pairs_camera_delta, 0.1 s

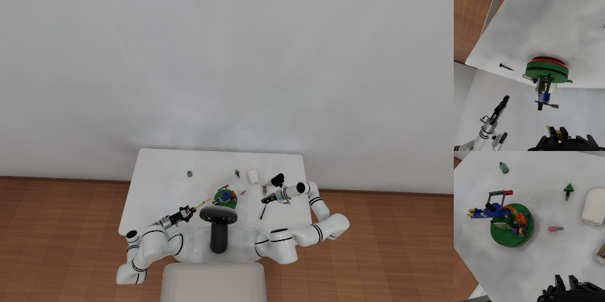R 216 283 1368, -47 35 81, 70 -41 58, 16. L -183 325 1303, 84 -33 44, -54 -60 59, 9. Camera 1473, 1 -50 -86

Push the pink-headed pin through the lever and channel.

R: position x=+3 y=-1 z=+0 rotation rx=+0.8 ry=+0.6 rz=-2.2 grip=+1 | L: position x=-5 y=+14 z=+11 rotation rx=+2.4 ry=-1.5 rz=+1.5 grip=-9
